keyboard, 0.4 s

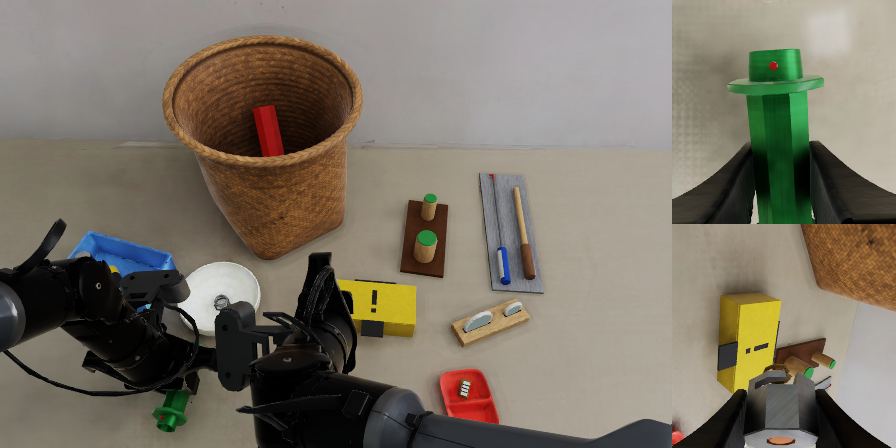R -3 551 311, 13 70 71, -4 -71 71, 33. L -189 658 280, 26 97 2, 96 -26 -11, 26. Camera 723, 0 78 63, 100 0 0

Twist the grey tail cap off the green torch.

R> x33 L> a35 f29 w3 i4 e6 j8 x26
